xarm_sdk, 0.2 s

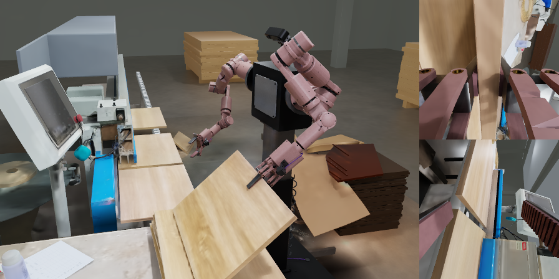R 328 -307 101, 78 60 -18, 14 11 98, 80. L 389 599 315, 75 -9 -65, 65 -7 76, 15. Camera 935 1679 923, -32 -88 -34, -94 34 0
right.set_servo_cartesian([328.3, -306.9, 101.2, 100.3, -0.1, 127.7])
right.set_gripper_position(833)
left.set_servo_cartesian([388.6, 599.3, 315.4, 130.9, 0.4, 83.3])
left.set_gripper_position(159)

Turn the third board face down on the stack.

right.set_servo_cartesian([328.5, -306.8, 101.4, 100.3, -0.1, 127.7])
right.set_gripper_position(848)
left.set_servo_cartesian([380.0, 600.7, 305.9, 128.4, 0.6, 83.3])
left.set_gripper_position(1)
